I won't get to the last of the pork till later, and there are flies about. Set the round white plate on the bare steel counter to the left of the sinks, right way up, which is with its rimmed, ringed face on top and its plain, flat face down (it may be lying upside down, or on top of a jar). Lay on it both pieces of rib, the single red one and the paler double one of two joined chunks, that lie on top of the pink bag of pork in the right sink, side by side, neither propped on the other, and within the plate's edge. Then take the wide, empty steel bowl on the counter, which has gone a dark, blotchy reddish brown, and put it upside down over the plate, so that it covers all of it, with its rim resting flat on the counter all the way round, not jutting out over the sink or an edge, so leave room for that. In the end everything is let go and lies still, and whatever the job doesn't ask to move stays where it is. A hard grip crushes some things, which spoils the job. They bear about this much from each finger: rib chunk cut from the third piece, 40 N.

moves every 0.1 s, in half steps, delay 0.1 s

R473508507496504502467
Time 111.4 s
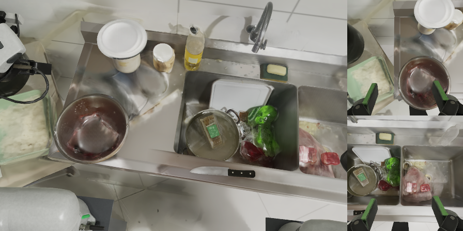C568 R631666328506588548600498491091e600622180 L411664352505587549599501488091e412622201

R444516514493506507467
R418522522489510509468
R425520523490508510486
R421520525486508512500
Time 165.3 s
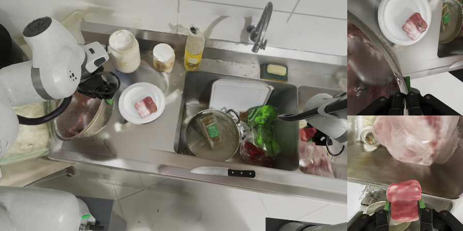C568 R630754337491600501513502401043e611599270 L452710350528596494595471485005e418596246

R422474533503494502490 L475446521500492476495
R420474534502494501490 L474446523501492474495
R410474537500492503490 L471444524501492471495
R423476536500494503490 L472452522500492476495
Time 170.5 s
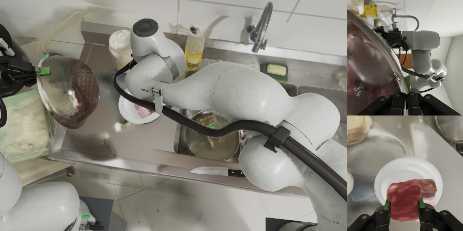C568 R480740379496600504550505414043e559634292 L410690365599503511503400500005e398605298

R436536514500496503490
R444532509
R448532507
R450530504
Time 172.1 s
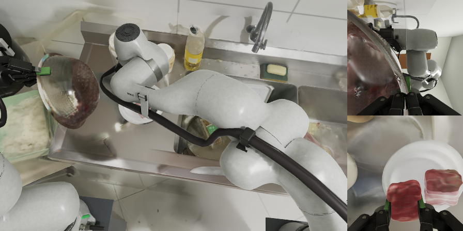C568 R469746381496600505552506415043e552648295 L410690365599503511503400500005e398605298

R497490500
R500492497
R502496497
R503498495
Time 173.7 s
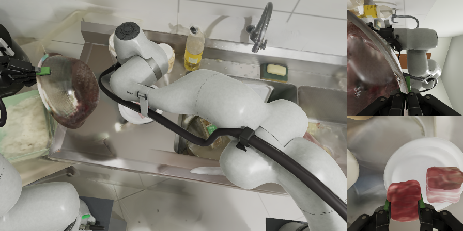C568 R468745381495600504551506414043e552649296 L410690365599503512503400500005e398604298

hold
hold
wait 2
R498530503
R498560503
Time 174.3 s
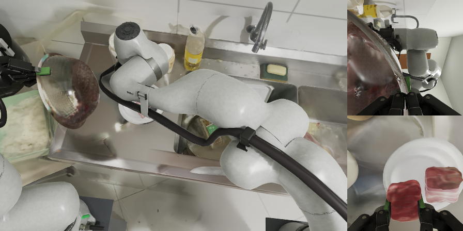C568 R468745381495600504551506414043e552648296 L410690365599503512503400500005e398604298

R497588505
R494582508
R492560511
R489532512
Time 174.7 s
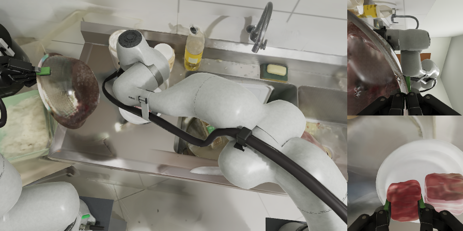C568 R469755380496600503551505414043e552651296 L410690365599503512503400500005e398604298

R488512513
R488504513
R489506512
R493508510
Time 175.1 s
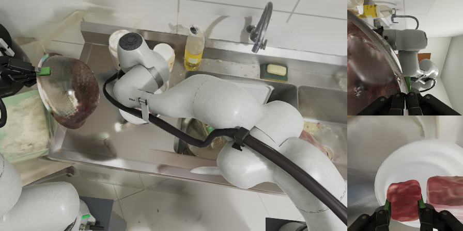C568 R469756380495600504551506414043e551653297 L410690365599503512503400500005e398604298

R494510508503498500514
R497508505501498498514
R499504504501498498514
R502500501501500498508
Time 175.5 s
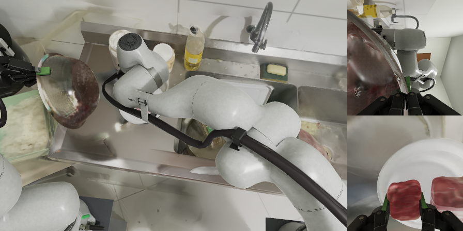C568 R468757381494600504552507415053e551655297 L410690365599503512503400500005e398604298

R504498498
R505498496
R505498496
R505498496
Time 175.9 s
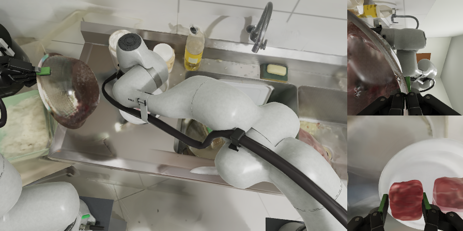C568 R467757382494600505552507415057e551655297 L410690365599503512503400500005e398604298

R505498496
R505498496
R503498495
R503450495
R503404495
R512362494
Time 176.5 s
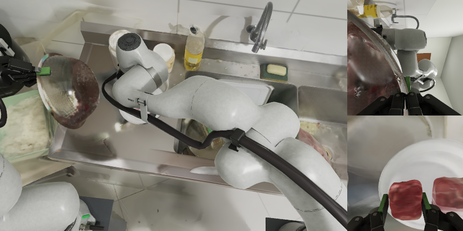C568 R468756382495600505552507415057e551654297 L410690365599503512503400500005e398604298

R521338491
R546368474498496499534
R567408457497490498534
R585444443495486497532
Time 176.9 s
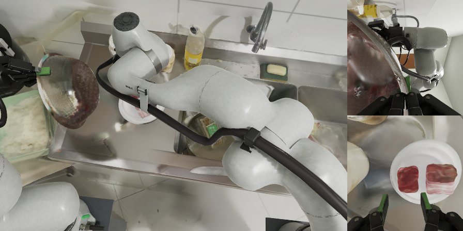C568 R469734382495600506553508415065e554643294 L410690365599503512503400500005e398604298

R572472451497488498518
R575478450497488500505
R579478448497486500500
R588474442497484500500
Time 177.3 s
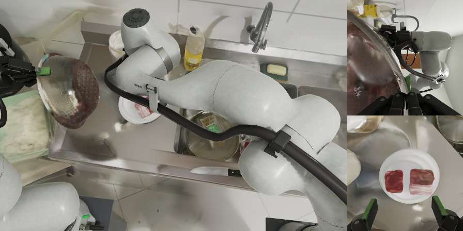C568 R480728376497600503558504418090e560629289 L410690365599503512503400500005e398604298

R569476451499486502500
R572472448499486502500
R574470445500484503500
R582470440500482503500
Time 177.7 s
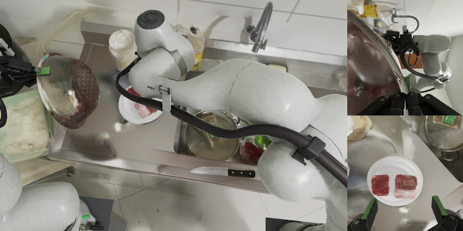C568 R489725371498600502562503421090e565621285 L410690365599503512503400500005e398604298

R566474449502484501500
R570472447502484501500
R573470446502484501500
R579470444502482501500
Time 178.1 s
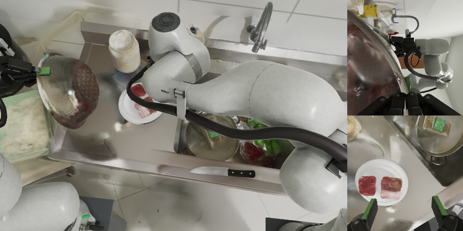C568 R498722365499600501567501425090e572613280 L410690365599503512503400500005e398604298

R567474454502484501500
R568472453502484501500
R572470451503482500500
R576470449503482500500
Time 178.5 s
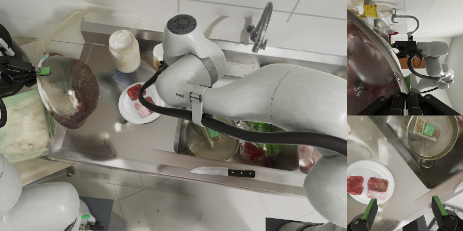C568 R508718359499600499571500430090e579607274 L410690365599503512503400500005e398604298

R566474456504484501500
R561476460504484501500
R554478465504486501500
R549482469506486499500
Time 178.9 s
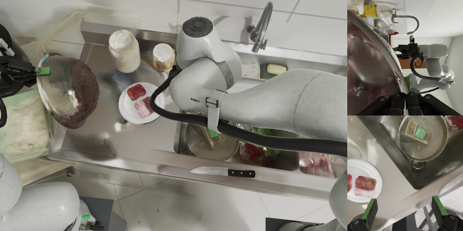C568 R517715354499600498575499434090e585602268 L410690365599503512503400500005e398604298

R543484474506488499500
R538486478506488499500
R534486483506490499500
R530488485506490499500
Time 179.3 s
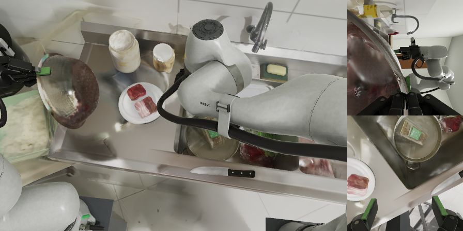C568 R522713350499600497577499436090e589600265 L410690365599503512503400500005e398604298

R529488486506490499500
R528488488506490499500
R528488488506490499500
R524488490506492499500
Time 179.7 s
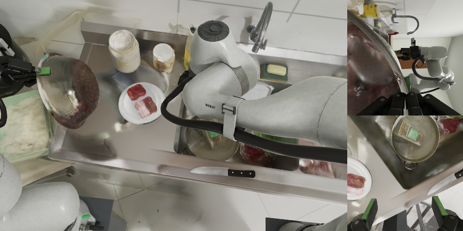C568 R525712348499600497579499438090e591599262 L410690365599503512503400500005e398604298

R519490494506492499500
R515492496506494499500
R512494497507494497500
R512494497507494497500
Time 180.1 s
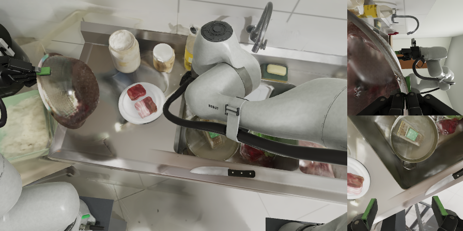C568 R526712348499600497579499439090e592598261 L410690365599503512503400500005e398604298

R511494498507494497500
R511494498507494497500
R507494500506496499500
R503496500
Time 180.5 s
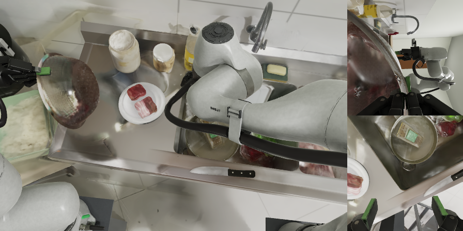C568 R527711347500600499580499440090e592598260 L410690365599503512503400500005e398604298

hold
hold
R499502502
R498502503
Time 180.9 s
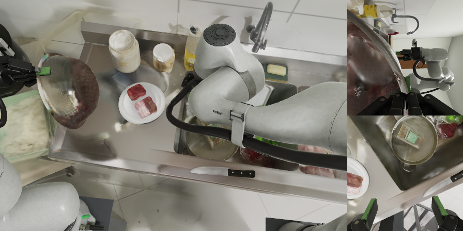C568 R527711347500600500581500441090e593597259 L410690365599503512503400500005e398604298

R498502503
R498502503
R499502502
R498502503
R498502503
R499502502 L530500502500500497495
R499502502 L560500506500500493495
R498502503 L586500510500500490495
R498502503 L581498514501498488495
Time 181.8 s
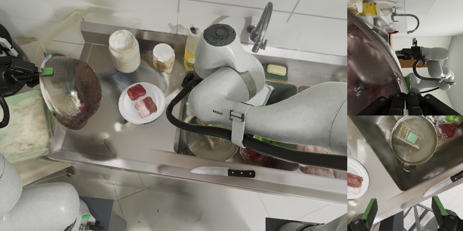C568 R527711347500600500580500441090e593597259 L414691364599503510503400501005e399604298

R498502503 L586496517502496487495
L588496518502494487495
L592494519503492485495
L579494517502492487495
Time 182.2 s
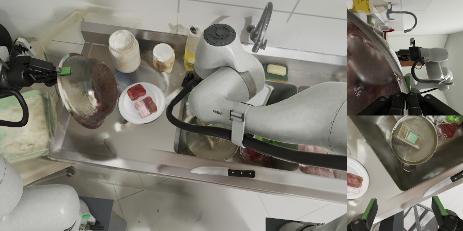C568 R527711347500600500580500441090e593597259 L427691366600498508498400501005e402603298

L579494517502492487495
L580494518502492487495
L589494519503492485495
L576494517502494487495
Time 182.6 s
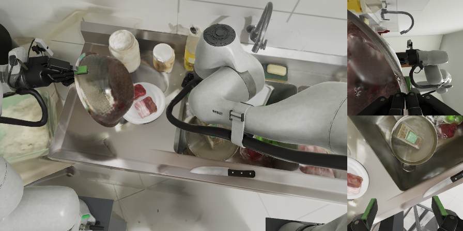C568 R527711347500600500580500441090e593597260 L441691367599492509492400500005e405603298

L579498517502494487495
L579500520502494487495
L587504523503492485495
L574506521502494487495
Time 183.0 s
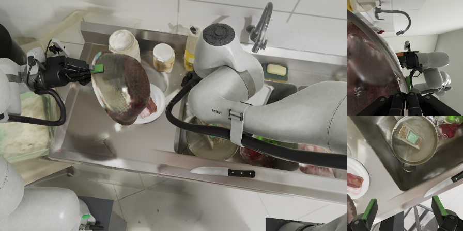C568 R527711348500600500580500441090e593598260 L452691368599487508487401499005e408603299

L574518521500494486495
L574532523502496484495
L577542526502496484495
L576562527501498481495
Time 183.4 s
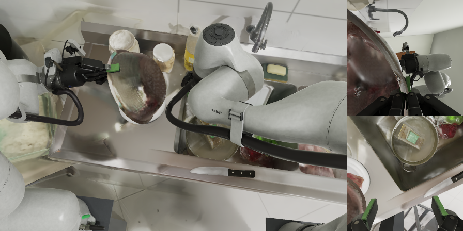C568 R527711348500600500580500441090e593598260 L464691369598483508483402498005e411604301

L569570527500498483495
L555570529500498483495
L540558533502498484495
L523550533500498486495
